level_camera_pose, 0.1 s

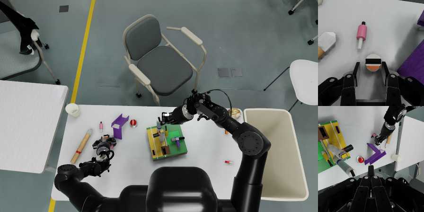R 15 1002 358, -62 78 -1, -78 -62 2, 0. L -339 1350 384, -15 71 69, 98 1 21, 42. Camera 1372, 0 91 41, 100 0 0
R504750339438578499422438502000 L415837346485571569598501521042

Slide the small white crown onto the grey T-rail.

R504750340438578499422438502000 L416838347485571569598500521043
